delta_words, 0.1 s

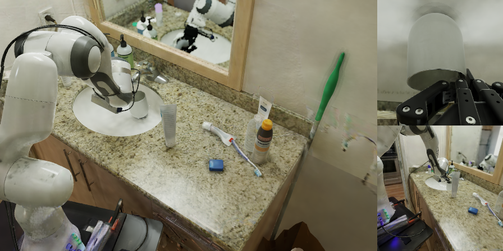R -261 987 1180, 31 78 54, -84 -4 54, 7. Camera 952, 0 71 70, 100 0 0

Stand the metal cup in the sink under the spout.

R down 13 away 11 tipaway 1 ccw 1 close 7
